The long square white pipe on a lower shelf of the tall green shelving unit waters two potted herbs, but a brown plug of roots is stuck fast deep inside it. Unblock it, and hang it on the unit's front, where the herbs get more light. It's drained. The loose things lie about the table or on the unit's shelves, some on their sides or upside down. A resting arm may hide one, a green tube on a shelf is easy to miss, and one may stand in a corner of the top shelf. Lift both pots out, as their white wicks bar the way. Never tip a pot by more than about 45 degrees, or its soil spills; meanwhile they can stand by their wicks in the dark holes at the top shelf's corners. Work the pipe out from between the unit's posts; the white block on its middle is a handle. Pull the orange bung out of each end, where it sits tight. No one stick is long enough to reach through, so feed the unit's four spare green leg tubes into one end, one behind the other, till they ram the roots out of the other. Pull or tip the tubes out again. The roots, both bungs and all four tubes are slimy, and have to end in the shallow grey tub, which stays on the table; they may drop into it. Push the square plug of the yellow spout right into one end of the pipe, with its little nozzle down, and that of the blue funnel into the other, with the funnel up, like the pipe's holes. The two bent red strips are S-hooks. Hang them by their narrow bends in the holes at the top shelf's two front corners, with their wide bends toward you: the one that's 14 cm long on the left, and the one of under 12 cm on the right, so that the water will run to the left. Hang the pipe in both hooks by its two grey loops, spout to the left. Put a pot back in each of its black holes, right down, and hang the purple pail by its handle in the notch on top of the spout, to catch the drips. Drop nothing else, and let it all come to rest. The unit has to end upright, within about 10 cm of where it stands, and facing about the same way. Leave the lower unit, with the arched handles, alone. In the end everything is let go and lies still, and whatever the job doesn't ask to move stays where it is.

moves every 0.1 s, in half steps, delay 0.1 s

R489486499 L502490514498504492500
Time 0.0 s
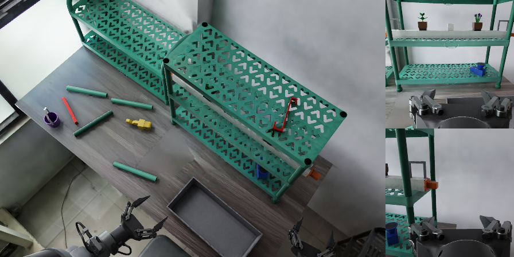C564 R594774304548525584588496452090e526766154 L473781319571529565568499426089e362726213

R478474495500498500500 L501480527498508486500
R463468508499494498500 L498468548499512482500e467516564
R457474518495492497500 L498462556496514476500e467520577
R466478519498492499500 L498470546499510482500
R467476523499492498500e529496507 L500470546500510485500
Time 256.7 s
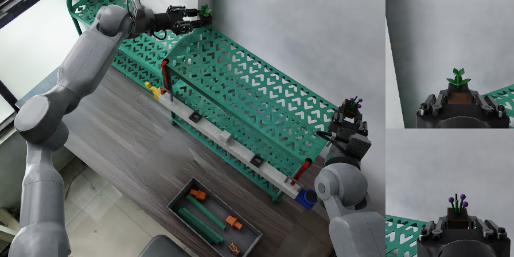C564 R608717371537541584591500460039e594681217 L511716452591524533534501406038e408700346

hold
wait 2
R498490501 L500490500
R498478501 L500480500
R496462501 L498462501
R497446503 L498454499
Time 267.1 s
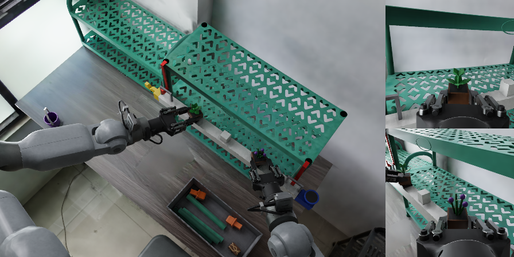C564 R550757351489546588598493516039e596701203 L503760390586526544547494412038e366703323

R498504499500500500521 L500502500500500500520
R498502499498500501507 L500502500500500500506
hold
hold
hold
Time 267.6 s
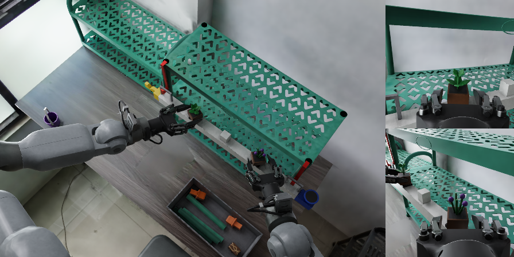C564 R549758351489546588598493516061e596701202 L503760390586525544547494412060e365702323

hold
R499494496 L493498498
R499492490 L488496493
R506482467 L462494483
R513474449 L443494474498498501500
R515476457 L451498478
R511484472 L455512485493494504519
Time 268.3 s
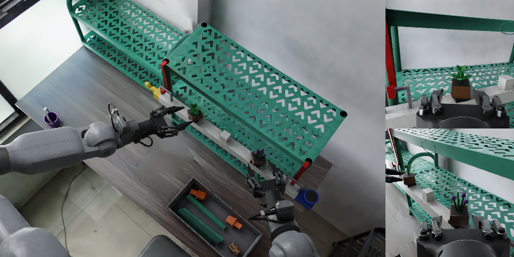C564 R549754344488546588598493517061e597699197 L495759388585526545548494412060e361697319

R507490480 L444526492489490507519
R506490482e499504473 L434532495488488509512
R506494490e499506482 L439538497487488507500
R503500495 L442540501487486507500
R501504498 L441544503488486509500
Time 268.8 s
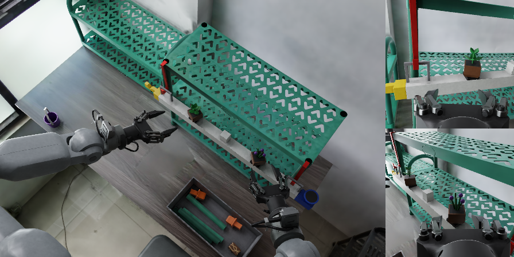C564 R550752340489546588598493516061e596699191 L480766387579535550557489418079e356691313

R501502498 L459528501491490506500
R503502497 L456524499493492506500
R503502497 L443526496495494505500
L431532498493492506500
L452524498495494503500
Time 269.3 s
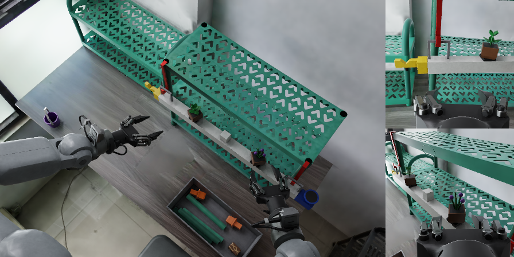C564 R551752340489546588598493516061e596699191 L467774387572543554564487424079e353686310

L452516498497496503500
L439520495497494503500
L425524497497492505500e497464488
L451520494e501472496
L452516498497496503500
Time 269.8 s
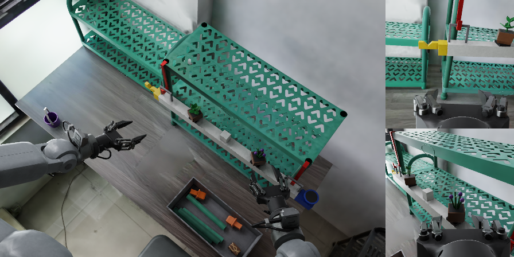C564 R551752340489546588598493516061e596699191 L452780385568547556568487428079e352680306

L439516497497496503500
L425524499497494505500
L448518499497496503500
L450518497497496503500
L437518498499494502500
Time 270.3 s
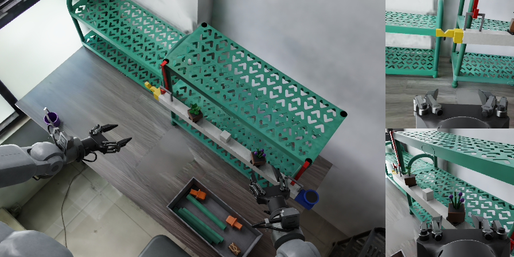C564 R551752340489546588598493516061e596699191 L439784384566550557570486430079e351675304

L424526495497494505500
L448518497497496503500
L448516497497494503500
L439518495497494503500
L424524495497494505500
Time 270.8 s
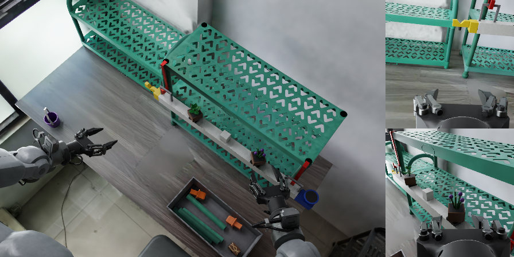C564 R551752340489546588598493516061e596699191 L424789383562552558574486434079e351672303

L446516500499496504500
L446518500497496505500
L439518497497496503500
L424524495497494505500
L446516498497494503500
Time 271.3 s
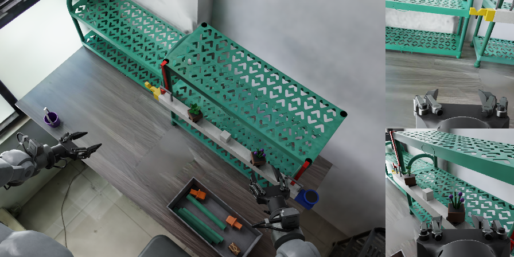C564 R551752340489546588598493516061e596699191 L409794382558556559576487437079e351671303

L447518502497494503500
L438520506497494505500
L427526507498494507500
L454516506
L457518516497494505500
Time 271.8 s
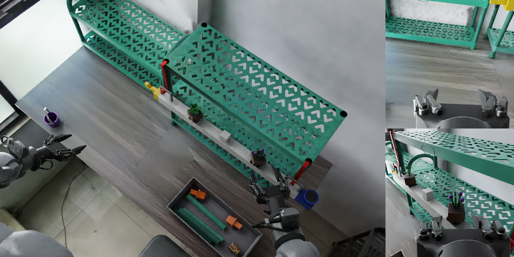C564 R551752340489546588598493516061e596699191 L394799383554559560580488441079e352672304

L449524528497492505500
L439526535498492507500
L456518522500496506500
L458516528500494506500
L451524534498492507500
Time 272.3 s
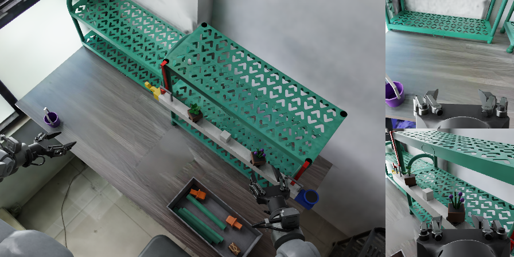C564 R551752340489546588598493516061e596699191 L382805389547562562583491445079e352676306

L442526540498492507500
L458518530499494504500
L456516530500494506500
L449522534498494507500
L442524540498492507500
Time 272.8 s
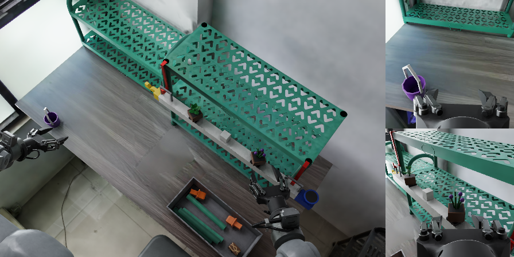C564 R551752340489546588598493516061e596699191 L371811396540566563587494451079e354682310

L456516530500494506500
L460516527500494506500
L458520528497494505500
L460518527497494505500
L463512524500494506500
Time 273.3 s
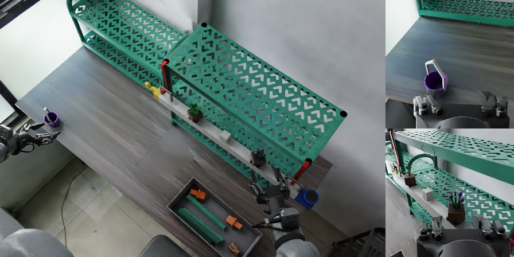C564 R551752340489546588598493516061e596699191 L360816404534569564589498455079e355689313

L472510520
L482506511
L484504508499498502500
L484506508
L489506511501498502500
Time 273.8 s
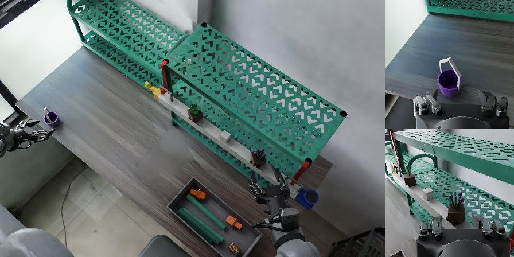C564 R551752340489546588598493516061e596699191 L354819408530570564591500458079e357692315

L486506510
L486504508499498502500
L485506506
L491502506
L497502503
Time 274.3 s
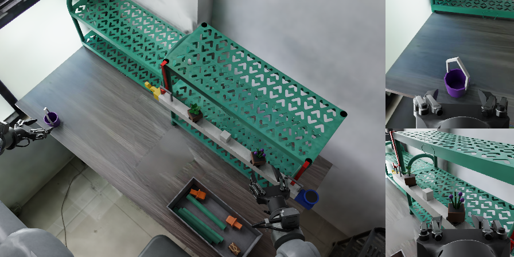C564 R551752340489546588598493516061e596699191 L351820410528571564591501458079e358695316

hold
hold
hold
L504510509500498500500
L509522520
L513526527
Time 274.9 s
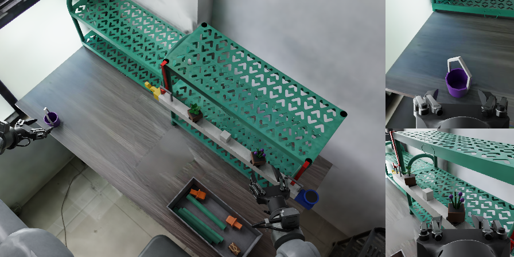C564 R551752340489546588598493516061e596699191 L351822411528571564591501459079e359697316

L510520528504498499500
L507512527
L505512519
L505508517
L503504512
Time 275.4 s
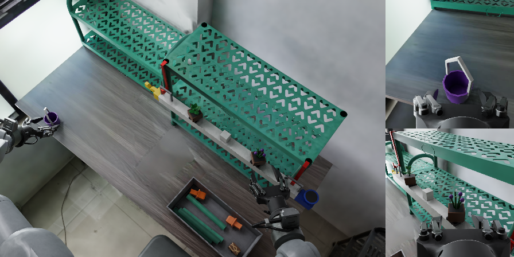C564 R551752340489546588598493516061e596699191 L354827416528571565591502460079e362705319

L503504510
L503506512
L506508513
L504508514
L503502510499500498460
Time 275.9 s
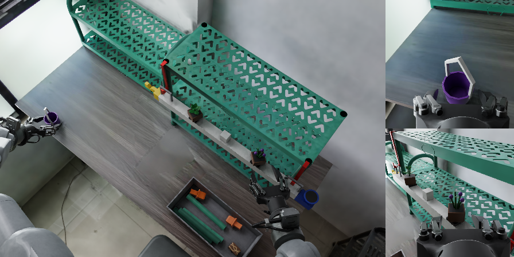C564 R551752340489546588598493516061e596699191 L355830418528570565591502460079e364708320

L499498504500500500460
L497496505502500499460
L501498502502500499460
L501498502500500500460
L502498501500500500460
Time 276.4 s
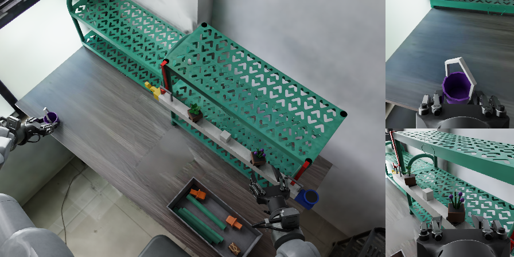C564 R551752340489546588598493516061e596699191 L355830419528570565591501459053e364710320

L502498501
L503498503
L501496504
L501496504
L503498503
L503498503
L503496503
L503496503
L503498503
L501498504
L501496504
L502496501
L502498501
L501498504
L501496504
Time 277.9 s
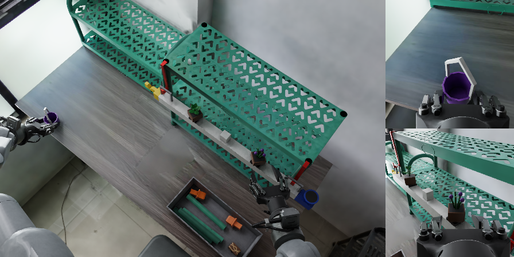C564 R551752340489546588598493516061e596699191 L355830419528571565591501459053e364709320

L501496504
L501498504
L503498503
L502498501
L502498501
L502496501
L501496502
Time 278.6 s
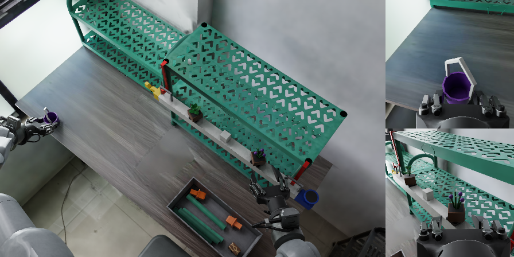C564 R551752340489546588598493516061e596699191 L355830419528571565591501459053e364710320

L501498504
L501498504
L503498503
L502496501
L502496501
L501498504
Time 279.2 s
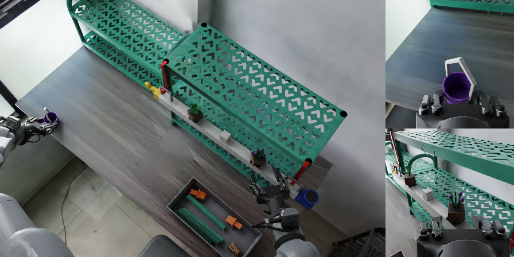C564 R551752340489546588598493516061e596699191 L355830419528571565591501459053e364709320

L501498504
L501496504
L501496502
L501498502
L502486499
L501476496
L516460498501506498490
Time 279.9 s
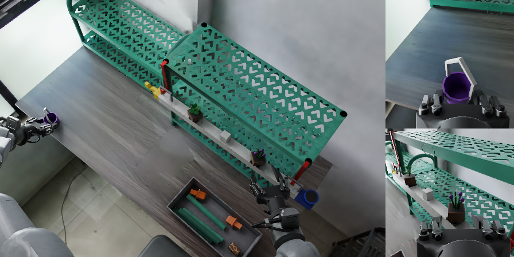C564 R551752340489546588598493516061e596699191 L355830418528571565591501459053e364709320

L537452499501512498490
L558454507501516498490
L571464512501518498490
L576468513501518498490
L572468514501518498490
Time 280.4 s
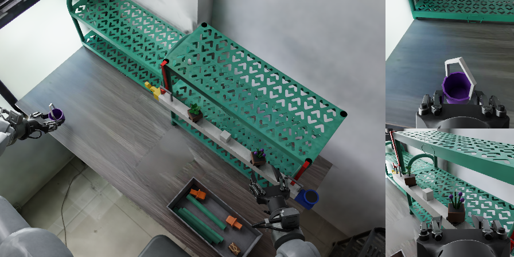C564 R551752340489546588598493516061e596699191 L366820418536571560585502447053e360700318

L571468518501520498490
L575470517501520498490
L554476517503512497490
L555476514501514498490
L563476512500520500490
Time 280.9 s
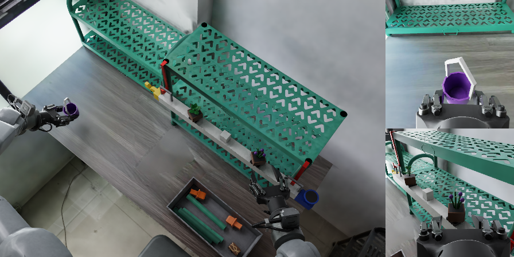C564 R551752340489546588598493516061e596699191 L381815420545571554576501434053e360698318

L578468521501520498490
L554476515501514498490
L552474515503514497490
L560474515502518499490
L575468519501520498490
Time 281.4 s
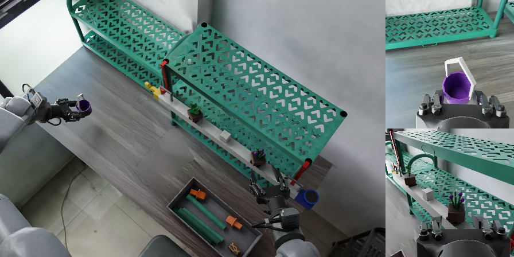C564 R551752340489546588598493516061e596699191 L395810422553572545564501423053e362700320

L554474517501514498490
L548476518501512498490
L558474516502516499490
L574468520502520499490
L552474515501514498490e515518510
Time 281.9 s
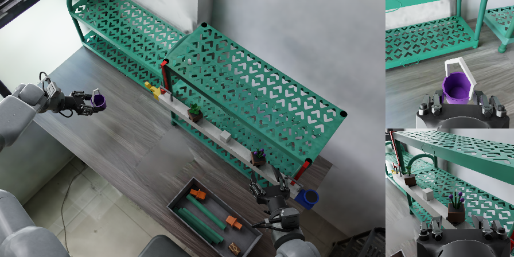C564 R551752340489546588598493516061e596699191 L409806424559572537552501415053e366702323

L548474518503512497490e517520510
L554476515500516500490
L572470516501520498490
L553472519503514497490
L544474517502512499490
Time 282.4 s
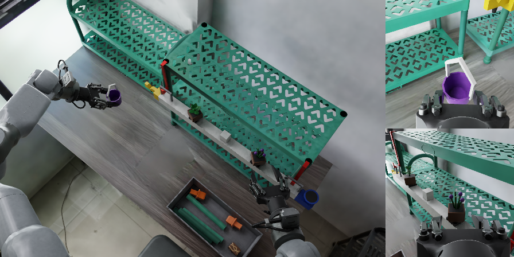C564 R551752340489546588598493516061e596699191 L426800427565571525536500407053e373707329

L556472516502516499490
L573468518501520498490
L550476516502514499490
L536478517502510499490
L534482512500512500490
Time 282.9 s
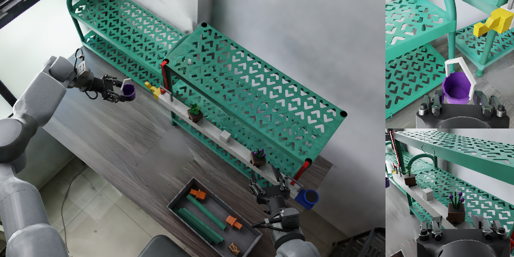C564 R551752340489546588598493516061e596699191 L440795429568571516522500402053e383709335

L541482514502512499490
L530484513502508499490
L520486511502506499490
L515488509
L512490507500504500490
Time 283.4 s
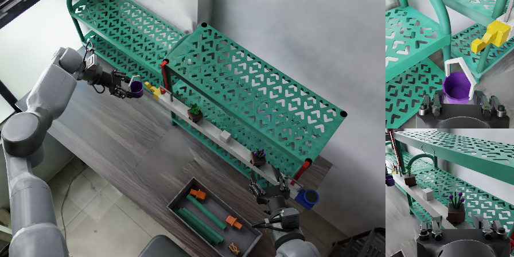C564 R551752340489546588598493516061e596699191 L448792431570571510513500401053e392711339

L512492505
L514490507502504499490
L512492505
L514492507500504500490
L512492505
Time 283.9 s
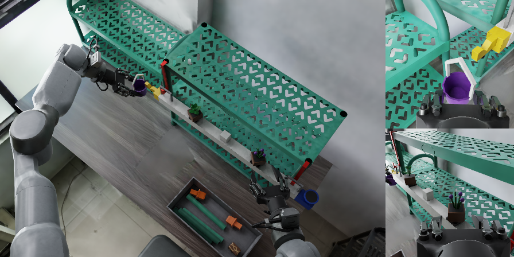C564 R551752340489546588598493516061e596699191 L451791431570571507509500400053e397711341

L504492507
L495496505
L497496503
L501496502
L501496502
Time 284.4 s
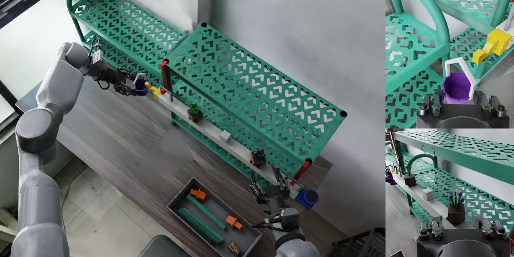C564 R551752340489546588598493516061e596699191 L452791432570571506509500400053e400711342

L499496502
L499496502
L499496502
L501496504
L501496504
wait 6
L507498494
L513498486
L529496470
